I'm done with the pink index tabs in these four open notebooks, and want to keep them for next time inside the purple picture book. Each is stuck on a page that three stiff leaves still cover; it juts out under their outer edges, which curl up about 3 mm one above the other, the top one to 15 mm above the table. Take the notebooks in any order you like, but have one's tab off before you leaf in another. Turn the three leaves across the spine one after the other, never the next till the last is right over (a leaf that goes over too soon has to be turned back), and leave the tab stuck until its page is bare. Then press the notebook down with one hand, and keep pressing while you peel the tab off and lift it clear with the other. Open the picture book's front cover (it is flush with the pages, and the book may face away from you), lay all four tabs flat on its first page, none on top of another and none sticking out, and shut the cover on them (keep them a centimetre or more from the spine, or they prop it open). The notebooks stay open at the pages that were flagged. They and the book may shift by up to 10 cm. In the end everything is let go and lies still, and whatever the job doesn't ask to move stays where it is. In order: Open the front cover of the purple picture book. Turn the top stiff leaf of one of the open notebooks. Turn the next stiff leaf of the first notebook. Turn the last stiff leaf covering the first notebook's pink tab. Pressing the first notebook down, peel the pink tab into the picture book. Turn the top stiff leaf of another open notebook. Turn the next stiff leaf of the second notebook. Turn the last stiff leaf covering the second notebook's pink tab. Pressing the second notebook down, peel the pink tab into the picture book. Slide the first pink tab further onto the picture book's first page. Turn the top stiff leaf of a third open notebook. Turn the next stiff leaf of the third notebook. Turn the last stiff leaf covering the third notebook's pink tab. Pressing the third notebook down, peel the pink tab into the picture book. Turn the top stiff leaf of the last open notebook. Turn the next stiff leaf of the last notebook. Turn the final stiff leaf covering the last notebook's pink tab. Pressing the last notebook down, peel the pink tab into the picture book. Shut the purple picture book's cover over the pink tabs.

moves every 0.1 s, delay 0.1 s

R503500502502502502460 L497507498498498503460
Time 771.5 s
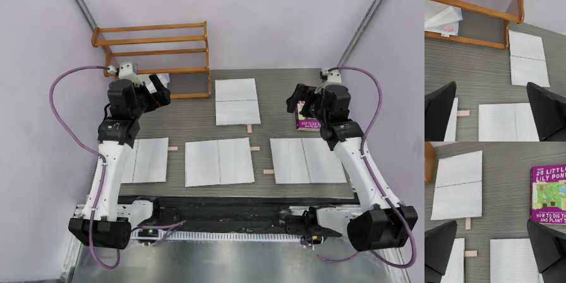C561 R572670379489543590598522501090 L444650377511536593594466502091

R506500504503505504460 L494515496495496505460
R516506506505511510460 L490533488488493512460
R526508508507518514487 L487548481483490519460
R537513508509527521491 L487562473474489528461
R542514508510534525500 L485569467468488535476
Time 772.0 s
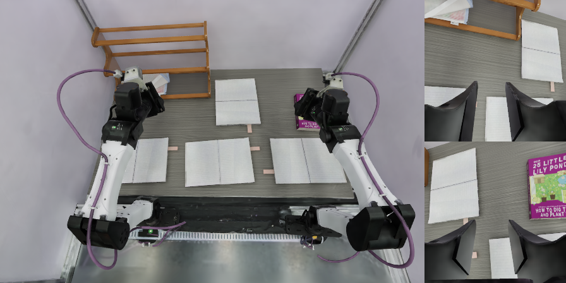C561 R576677380495544589595529491041 L443659375503546589596476510024

R545515507512540528500 L485568467464487539500
R547517506512543530500 L485567467461487542500
R546519505512545531500 L486561469462487542500
R546522505511546531500 L489550471465487540500
R545527506510545530500 L492545475470488537500
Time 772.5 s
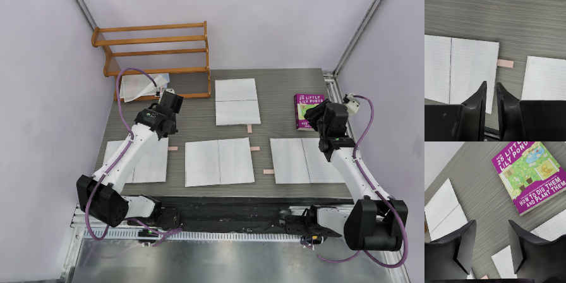C561 R590690379523545586570554453040 L446688365470576558595526514010

R545531505509544530500 L495545477473490535500
R545533504508541527500 L497542481478492529500
R544532504508538524500 L499538485483494524500
R539529504507531519500 L498522491491496517500
R535527503505525514500 L498510495496498512500
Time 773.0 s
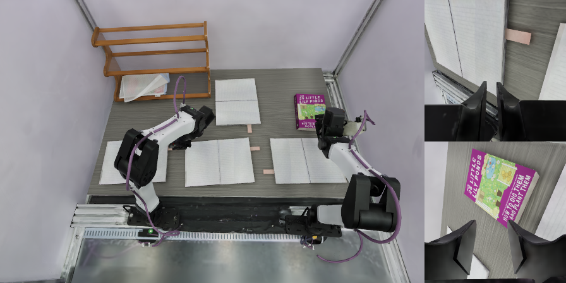C561 R604706379546554570521570432040 L448712357440576526579561503010

R527519502504517509500 L496498499499499508500
R521513501502511504500 L495492501500500507500
R513504501502507501500 L494490501500500506500
R508500501502504500500 L494490501500501506500
R506498501502503499500 L494490501501501506500
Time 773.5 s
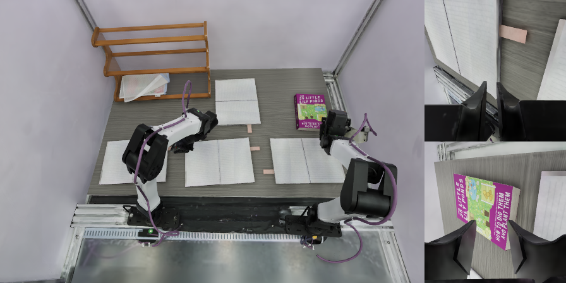C561 R612713379551559562502571430040 L449716356437574523577564502010

R506498501502503499500 L494490501501501506500
R505498501502503499500 L495490501501500505500
R505498501502503499500 L497493501500500503500
R505499500501503499500 L499496501
R504500499
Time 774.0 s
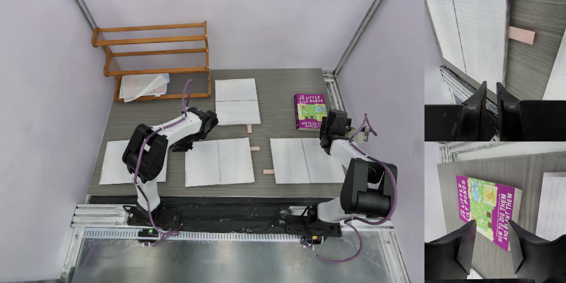C561 R612713380552558562501572431040 L448713357434571524574567503010

R503501499
hold
hold
hold
hold
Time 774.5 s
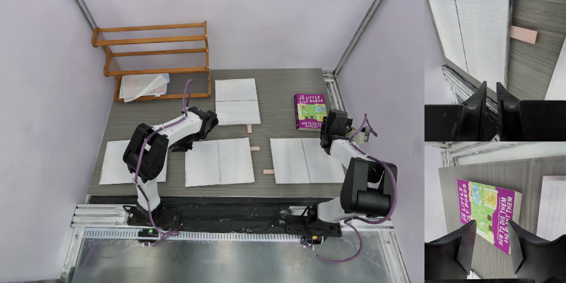C561 R613713380554558561501573431040 L448713357433571523573568502010

R502503503502500500500
R504506506504501499500
R506515510504501499500
R507522513504502499500
R505527514504501499500
R502529514503500500500
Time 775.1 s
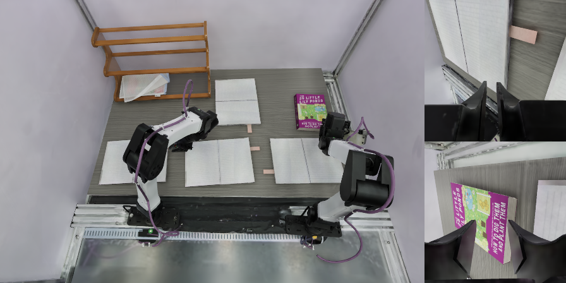C561 R615720381555557561500573431040 L448713357433571523573568502010

R500521514503499500500
R500513516503499500500
R499503516504499499500
R499498516504499499500
R497500513501499500500
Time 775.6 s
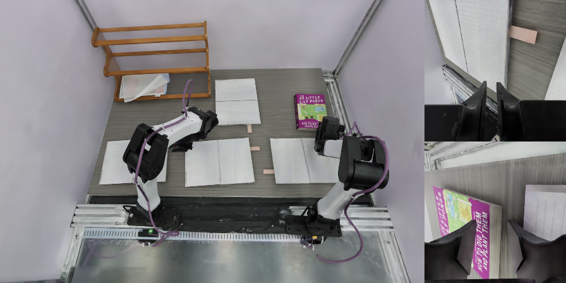C561 R616730384555557560499573432040 L448713357433571523573568502010

R497503511497498501500
R496503510496498501500
R495503510495498501500
R494495510496497501500
R493488513498497501500
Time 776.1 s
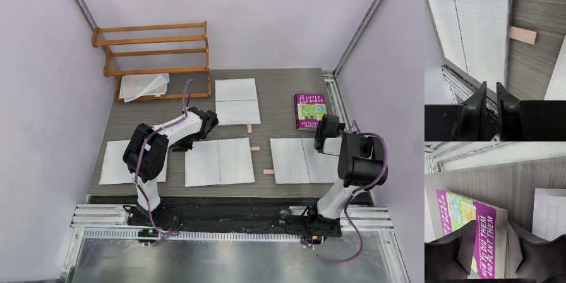C561 R617730386556557560498573432039 L448713357433571523573568502010

R493480515502496500500
R493472518506496500500
R494468519511496500500
R495464520516497500500
R495462518517497500500
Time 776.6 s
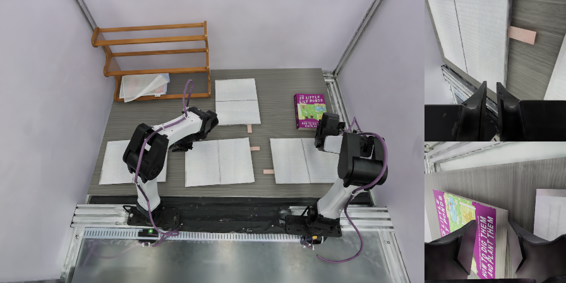C561 R617730387556559558498571430039 L448714357433571523573568502010

R496460516518497499500
R495464514515497500500
R495467514513497500500
R495471514511497500500
R495472513510497500500
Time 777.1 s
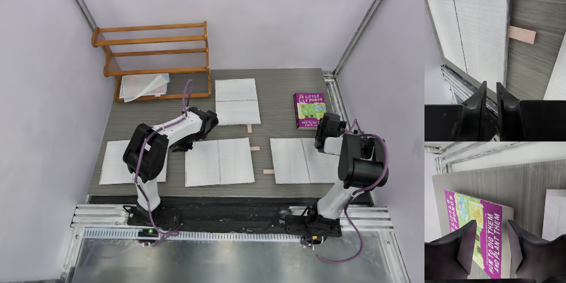C561 R617727388557554562499576435039 L448714357434571523573568502010

R495473513510497500500
R495473513510497500500
R495475512509497500500
R495480510507497500500
R496491506503498501500
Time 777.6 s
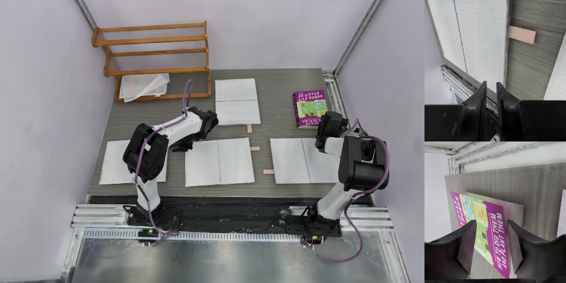C561 R617721390557549566499580441039 L448714357434571523573568502010

R496501503
R496505502
R497505501
R498505501
R498505501
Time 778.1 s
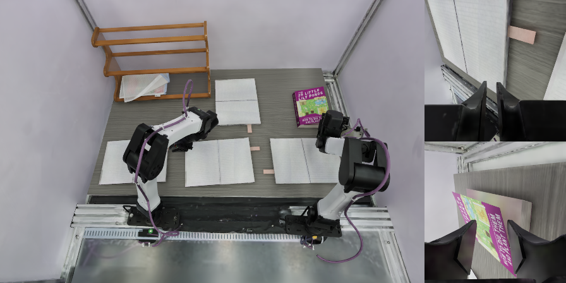C561 R617719391556547568500582443039 L448714357434571523573568502010

R498505501
R499506500
R499507498
R500507498
R500506498
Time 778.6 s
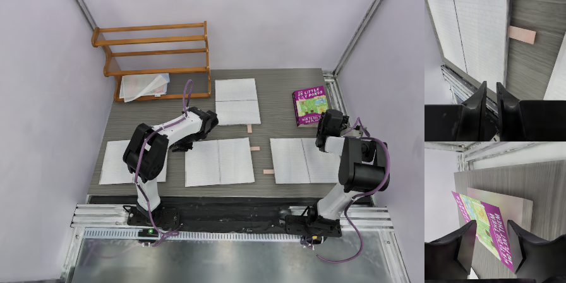C561 R616718392555548569500582443039 L448714357434571523573568502010

R502504497
R502503497
R502502498
R502502498
R502502498
R502501498
R500494502501497499500
R498486506503494498500
R494482507504489498500
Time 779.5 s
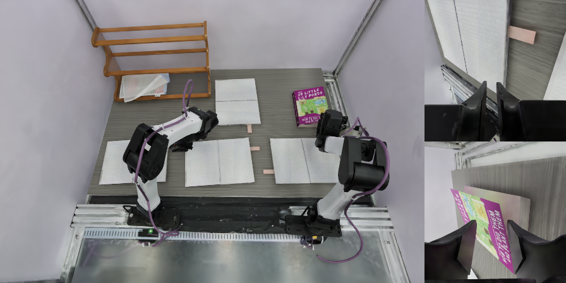C561 R615720392554549569500582442039 L448714357434571523573568502010

R491479507505485497500
R487474508505479494500
R484469508506475492500
R481466509506469492500
R478466510505465493500
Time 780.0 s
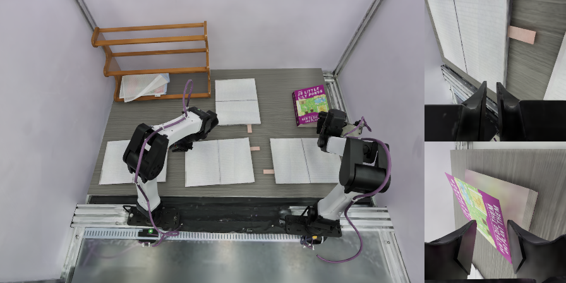C561 R612718393542549577512581442039 L448714357434571523573568502010

R478468509504464492500
R479470508503465492500
R478476505500464491500
R478484502497463491500
R479486500495464489500
